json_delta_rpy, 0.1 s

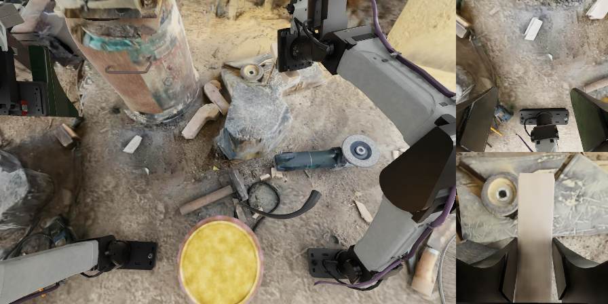R 552 -145 163, 72 24 -65, 29 -96 -3, 39. L 280 351 309, 47 -1 -88, -1 -100 0, 87. Camera 93 2 608, 35 3 -94, 3 -100 -2

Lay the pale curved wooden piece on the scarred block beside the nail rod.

{"right": {"position": {"x": 7.6, "y": -3.5, "z": -10.3}, "rotation": {"roll": -0.1, "pitch": -0.1, "yaw": -2.1}, "grip": 0.00}}
